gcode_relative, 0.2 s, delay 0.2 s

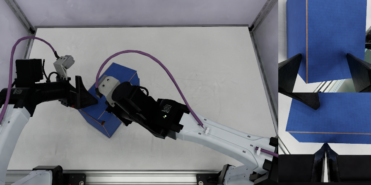R 216 78 217, 43 64 -64, 84 -55 2, 0. L 267 182 205, 39 -73 -55, -46 -68 57, 88. Camera -25 -3 869, 42 1 -91, 0 -100 -1

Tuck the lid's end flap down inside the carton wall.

T1 G91 G1 X3.6 Y5.1 Z1.6 A0.2 B-0.2 C0.0 S0.0
T2 G91 G1 X-0.6 Y-0.3 Z0.0 A0.1 B0.1 C-0.4 S87.6
